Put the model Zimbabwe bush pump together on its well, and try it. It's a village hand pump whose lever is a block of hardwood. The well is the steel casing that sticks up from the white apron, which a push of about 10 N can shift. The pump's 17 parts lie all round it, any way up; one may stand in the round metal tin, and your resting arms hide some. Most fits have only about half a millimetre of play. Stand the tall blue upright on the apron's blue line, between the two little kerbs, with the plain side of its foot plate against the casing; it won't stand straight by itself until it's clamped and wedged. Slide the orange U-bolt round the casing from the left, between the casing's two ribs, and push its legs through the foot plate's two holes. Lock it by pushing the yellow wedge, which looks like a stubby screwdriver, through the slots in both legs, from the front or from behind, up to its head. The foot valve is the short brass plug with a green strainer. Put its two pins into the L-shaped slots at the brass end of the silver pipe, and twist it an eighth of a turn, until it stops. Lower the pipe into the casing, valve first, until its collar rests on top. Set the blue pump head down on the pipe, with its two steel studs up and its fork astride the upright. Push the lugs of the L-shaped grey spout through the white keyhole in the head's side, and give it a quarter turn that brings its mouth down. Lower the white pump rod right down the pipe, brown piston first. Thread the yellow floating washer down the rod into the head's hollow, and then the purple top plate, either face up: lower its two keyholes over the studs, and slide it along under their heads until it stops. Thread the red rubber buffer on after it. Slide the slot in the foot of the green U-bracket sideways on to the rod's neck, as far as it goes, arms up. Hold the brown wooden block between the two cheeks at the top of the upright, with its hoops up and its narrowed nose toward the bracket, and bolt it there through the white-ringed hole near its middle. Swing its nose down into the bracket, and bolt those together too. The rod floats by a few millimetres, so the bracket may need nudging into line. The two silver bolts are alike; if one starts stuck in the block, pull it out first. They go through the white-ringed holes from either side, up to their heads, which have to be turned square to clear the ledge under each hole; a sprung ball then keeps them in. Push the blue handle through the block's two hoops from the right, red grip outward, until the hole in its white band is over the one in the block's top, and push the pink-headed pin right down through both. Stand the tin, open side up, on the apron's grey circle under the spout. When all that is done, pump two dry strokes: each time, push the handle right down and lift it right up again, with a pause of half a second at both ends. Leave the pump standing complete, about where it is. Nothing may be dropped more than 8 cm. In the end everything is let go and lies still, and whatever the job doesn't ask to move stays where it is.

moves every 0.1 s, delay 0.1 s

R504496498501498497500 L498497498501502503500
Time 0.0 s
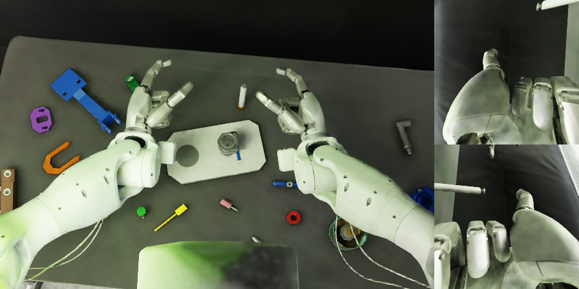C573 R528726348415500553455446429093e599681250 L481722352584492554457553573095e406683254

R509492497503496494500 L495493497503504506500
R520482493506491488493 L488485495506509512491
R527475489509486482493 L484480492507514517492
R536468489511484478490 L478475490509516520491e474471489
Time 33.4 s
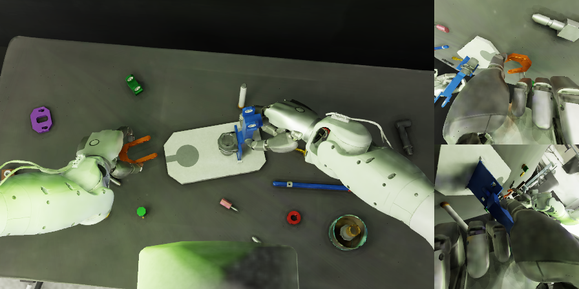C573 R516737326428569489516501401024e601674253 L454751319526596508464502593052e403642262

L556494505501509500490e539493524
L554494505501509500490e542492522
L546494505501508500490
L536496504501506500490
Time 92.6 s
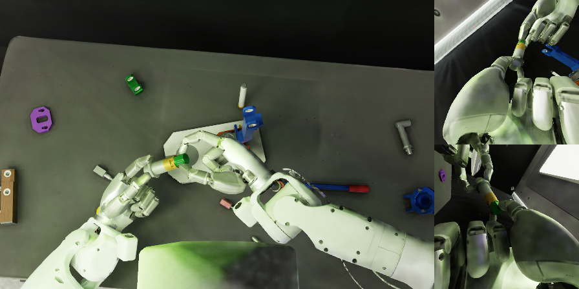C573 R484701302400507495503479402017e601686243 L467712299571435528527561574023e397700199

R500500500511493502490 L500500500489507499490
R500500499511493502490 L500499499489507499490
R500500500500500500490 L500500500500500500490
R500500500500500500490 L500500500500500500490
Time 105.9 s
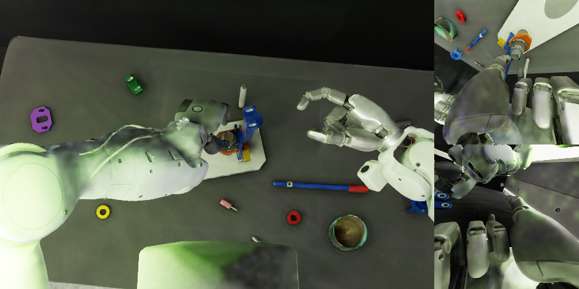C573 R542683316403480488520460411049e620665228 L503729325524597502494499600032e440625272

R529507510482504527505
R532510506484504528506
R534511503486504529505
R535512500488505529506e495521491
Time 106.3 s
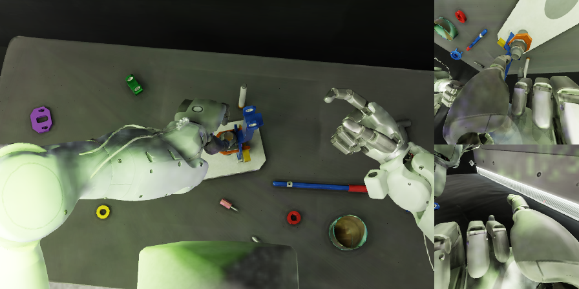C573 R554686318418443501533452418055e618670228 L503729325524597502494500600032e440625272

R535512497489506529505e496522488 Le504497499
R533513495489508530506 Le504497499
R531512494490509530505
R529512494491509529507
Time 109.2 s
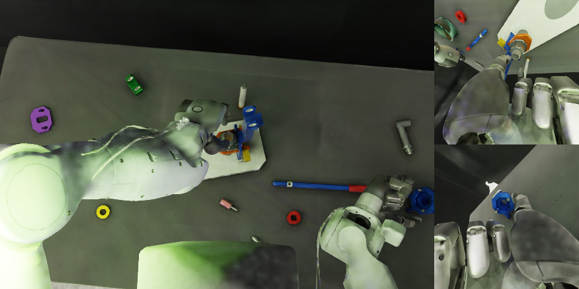C573 R609746290599516504504499400072e585710191 L503729325524597502493500600032e441624272

R512514500499499501500
R515516500e486506495
R512512501500500500496e483507496
R506510500
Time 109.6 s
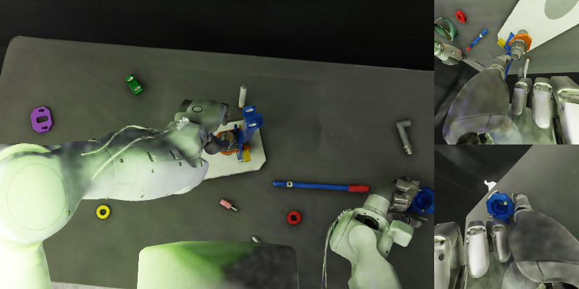C573 R614752290598517504505498400072e583711190 L503729325524597502493500600032e441624272

R504504500500500500460
R501501500500500500460
R500500500500500500460
R500500500500500500460
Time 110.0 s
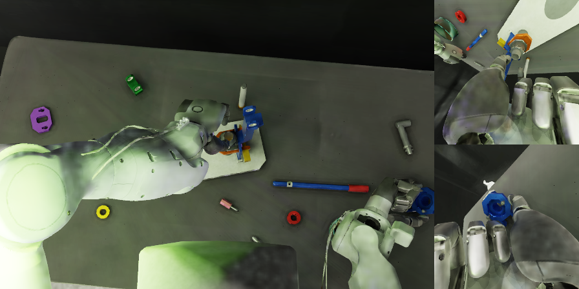C573 R616754290598517504504498400058e581712190 L503729325524597502493500600032e441624272

R500500500500500500460
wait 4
R500492500
R500485500
R496483500501497499490
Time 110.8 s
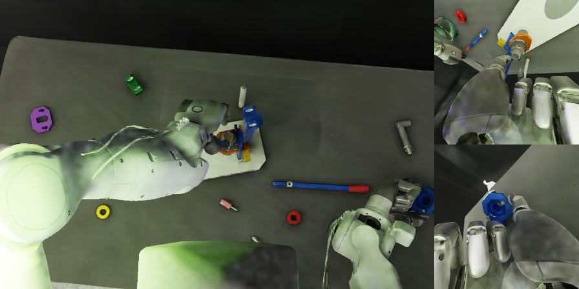C573 R616752290598518504505498400058e582711189 L503729325524597502493500600032e441624272

R492483500501494498490
R480483499502485495490 L498496494501502500500
R470483499504478493490e508486473 L495492488501505501500
R463482498505473492490e512481471 L490483477503510501500
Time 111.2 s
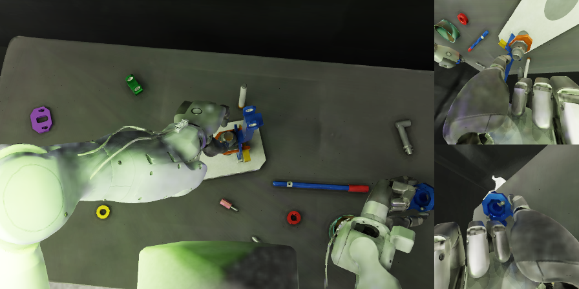C573 R609744291597512521521501402058e586707183 L502728323524597502496499600032e440622270

R459479498505470491490 L487476467504514502500
R457479498505469491490 L490469462506520502500
R457478498506468491490 L495465457508525503500
R457478498506468491490 L503466462508526503500
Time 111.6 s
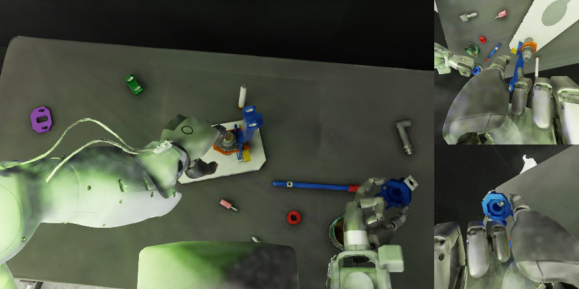C573 R590735291578496563563502422058e595697174 L497717307522598503523492597032e434609263

R457479498505469491490 L510469468508526503500
R457478498505469491490 L518473476508526503506
R457478498506469491490 L526477483508526503506
R457478498506468491490 L537481491508527504500
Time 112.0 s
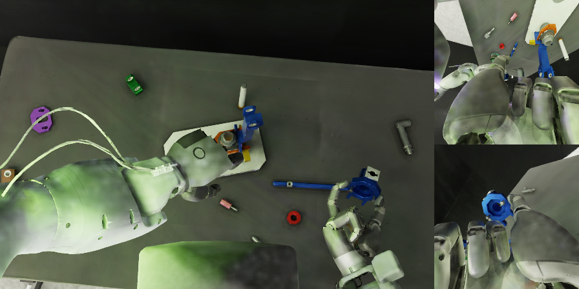C573 R571725291538482591592496461058e608684176 L503704295520598507559482578036e434599254

R457478498506468491490 L546484497508528504500e511505508
R459479499506471491490 L548489503507525503500e511514516
R462480499505473492490 L548493510506521502500
R469484499504477493490 L541497510505516502500
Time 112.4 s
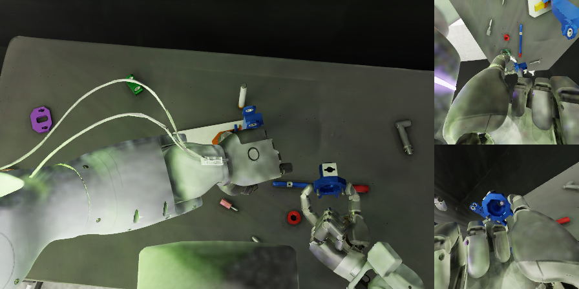C573 R553716291491472596599484505058e617674186 L523697294520597511585477547037e440600256

R476487500504482495490 L533500509504512502500
R484491500502489497490 L522501506502508501500e502518515
R491494500501493498490 L512501503501504501500e492517514
R495497500501496499490 L505500503
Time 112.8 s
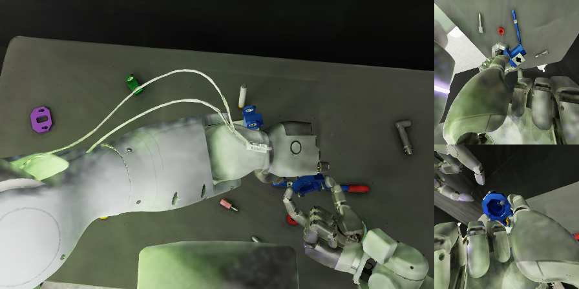C573 R543711291467470589593477527058e620671193 L536697297520597513592477531037e447606262

hold
hold
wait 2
L500505501
L500509502
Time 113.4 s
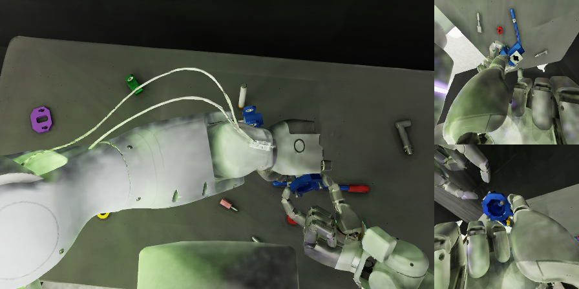C573 R543710291465469588593476529058e620671194 L537697297520597513592477530037e446608263

L501513503
L502515503501499500500e495517511
L502512501e491518511
L501508501
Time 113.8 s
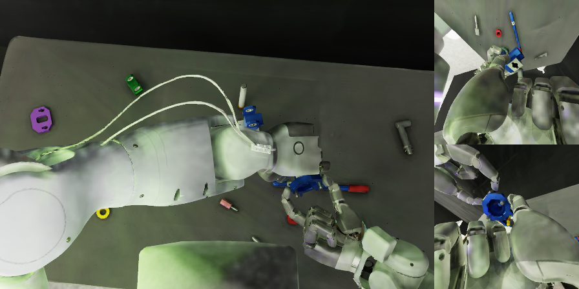C573 R543710291465469588593476529058e620671194 L537703298519597514592477531037e446612266

L501504501500500500462
L501501500500500500462
L500500500500500500478
L500500500500500500478
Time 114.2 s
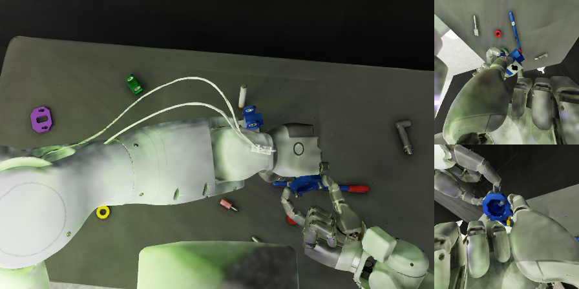C573 R542710291464469588593476529058e620671194 L538704299519597514592477531024e446614267

L500500500500500500478
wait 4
R501500500500501500517
R501500500500501500517
R500500500500500500514
hold
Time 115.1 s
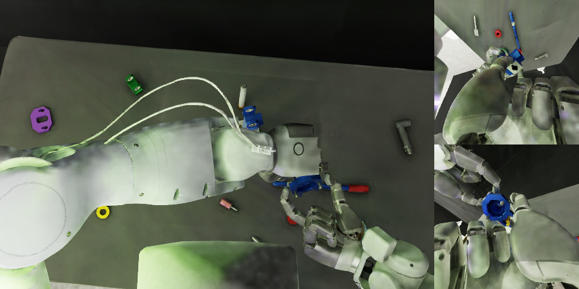C573 R543710291465469589593476528068e620670194 L537704299519597514592477531024e446614267

hold
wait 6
R503503493
R506505487
R509508482
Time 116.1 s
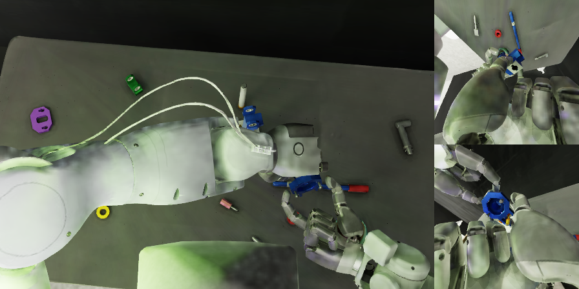C573 R544711289465469588593476528069e621668194 L538704299519597514592477531024e445615267

R511510478500500499500 Le491509504
R511512490503499494500 L494500498498499498490e482510504
R510514502505497491500 L487500496497497497490
R516518518509496485500e500505511 L474499491495493493490
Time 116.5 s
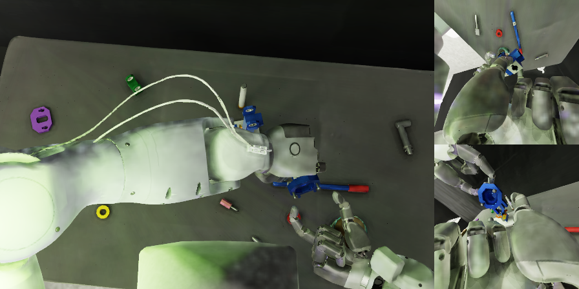C573 R548716283462469587591470529069e622663194 L536704298521597513592476533024e440617268

R521523529512496479500e498513511 L462499488492490488490
R527521540514496474496 L452501490489486484490
R531520546515496472500 L446503490486483481490
R532512550516498474500 L449506494485482479490
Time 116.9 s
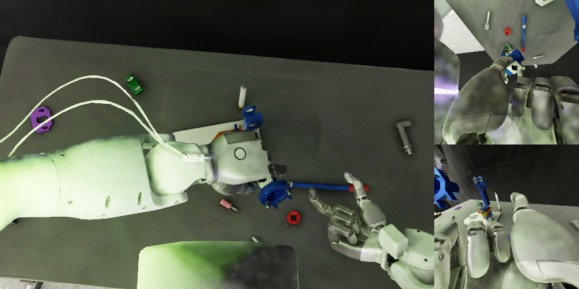C573 R559726296445472578571435527068e622669199 L518705294538592503578466552024e421620265

R530504553516499475500 L453509498485481479490
R527494555515499477500e495512526 L459513504484481479490
R525485555515500479500e495507529 L464515509484482478490
R521478556514501479494 L471518514484482479490
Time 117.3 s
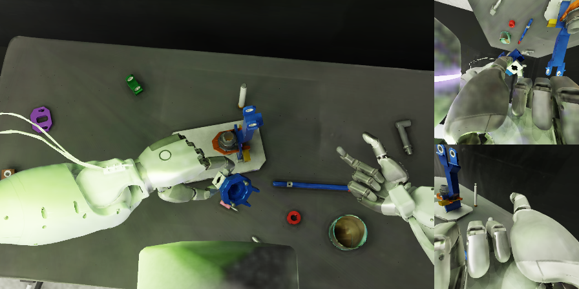C573 R573727318433479572540409511067e619677208 L498709295566575496547463580024e399635257

R516475555511502481494 L478521519484481479490
R512473554508503480500 L485524525485482479490e493550494
R508473553506504478500e492495537 L490527529485482479490e500553496
R504480545503504477495e494489536 L496528530485484480490
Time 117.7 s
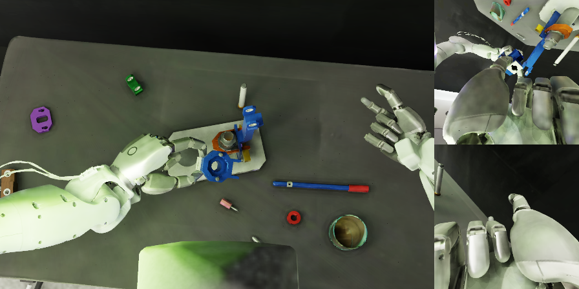C573 R581717342431493572507400497061e616680221 L490718306587550503510476597024e394654254

R503486538500504476495 L502527531487486482490
R502497527497503475500 L507521526490489487490
R502505519495503474500 L509517521492493490490e513535497
R504516510494501472500e495481524 L507511514495496493490e508529493
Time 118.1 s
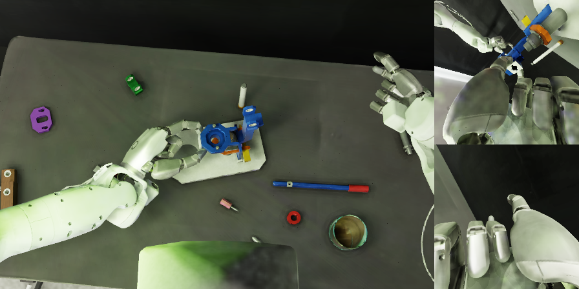C573 R583714356438522575469405502056e613676235 L492728319594530515486495599024e399670255

R505523503494498470500e496477522 L503509506497497496490
R511527495493495468500 L501503503
R511532489492492469500
R518534484492489471500
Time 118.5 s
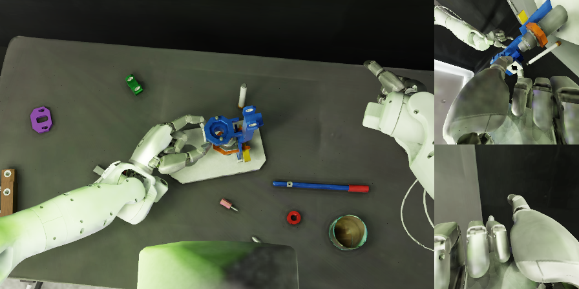C573 R586727355453557567429430509056e611667244 L494731323595526518481500598024e402678254

R521536479491487472500 Le496509490
R526534475490485472500 Le496511489
R529532472488483473500 L498503498
R532525473488484477500
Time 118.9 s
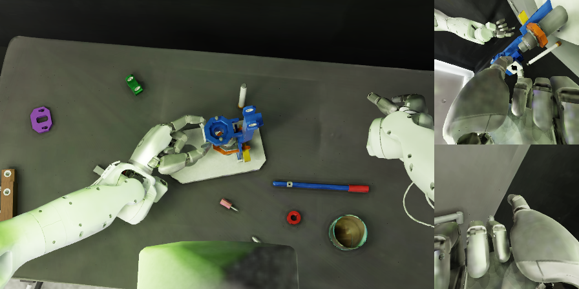C573 R597743344472584547405468500056e610657249 L493731322595526518482500598024e401680252

R533519475489486479500
R529512479491489483500
R523506484492490487500 Le498508492
R516503490495493492500 Le498508492
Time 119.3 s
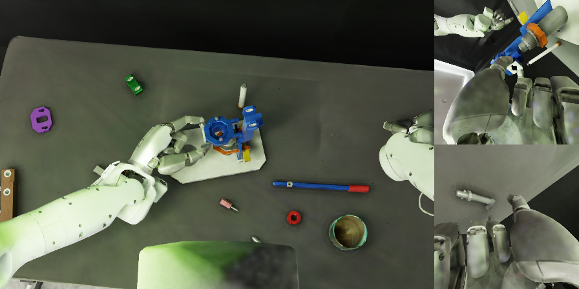C573 R610750333491596527401495484056e608650251 L493731322595526518482500598024e401680251

R509501495497496496500
R504501497e493492507
Re493492507
R499498502
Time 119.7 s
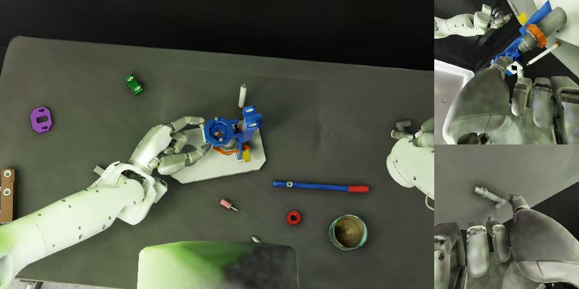C573 R614751331495597522402500479056e607647253 L493731322595526518482500598024e401682250

hold
hold
hold
hold
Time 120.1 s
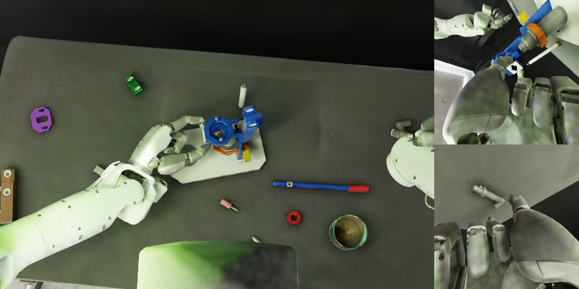C573 R614751331495597522402500479056e607647253 L493731322595526518482500598024e401682250

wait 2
L502500501
L503500501499501501490
L503500501
L503499501
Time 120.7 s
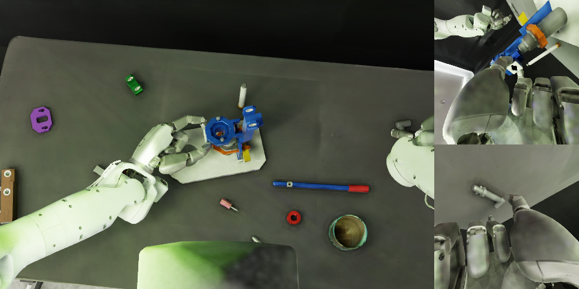C573 R613751331495597522402500478056e607647253 L494731322595527517482501598024e401682250

L504500501
L504500501e502507497
L503500501e501507495
L502501501
